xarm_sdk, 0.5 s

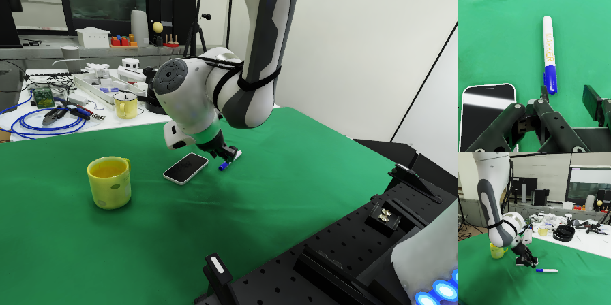R 524 -2 67, 24 -58 -78, -91 -42 3, 44. Camera 43 355 459, 66 -53 -53, -55 -83 13
arm.set_servo_cartesian([524.1, -2.3, 66.7, 178.1, -38.7, -64.2])
arm.set_gripper_position(427)

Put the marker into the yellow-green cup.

arm.set_servo_cartesian([532.7, -4.2, 50.9, 179.9, -39.8, -64.3])
